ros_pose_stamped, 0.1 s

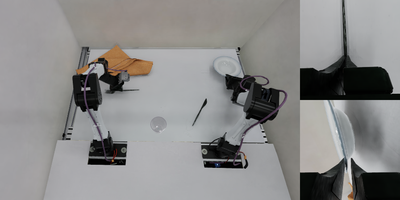R 453 -407 61, 91 -14 -40, -39 8 -92, 10. L 374 263 23, 6 -64 -77, -100 -10 1, 5. Camera -173 49 929, 46 3 -89, 2 -100 -2
right_pose: {position: {x: 0.4526, y: -0.4070, z: 0.0609}, orientation: {x: -0.539, y: 0.641, z: -0.411, w: 0.360}}
right_gripper: {position: 0.0105}
left_pose: {position: {x: 0.3741, y: 0.2628, z: 0.0234}, orientation: {x: 0.698, y: -0.630, z: 0.249, w: 0.233}}
left_gripper: {position: 0.0052}

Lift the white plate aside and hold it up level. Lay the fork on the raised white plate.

right_pose: {position: {x: 0.4421, y: -0.3777, z: 0.1259}, orientation: {x: -0.561, y: 0.595, z: -0.414, w: 0.400}}
right_gripper: {position: 0.0000}
left_pose: {position: {x: 0.3743, y: 0.2626, z: 0.0408}, orientation: {x: 0.698, y: -0.630, z: 0.249, w: 0.232}}
left_gripper: {position: 0.0000}
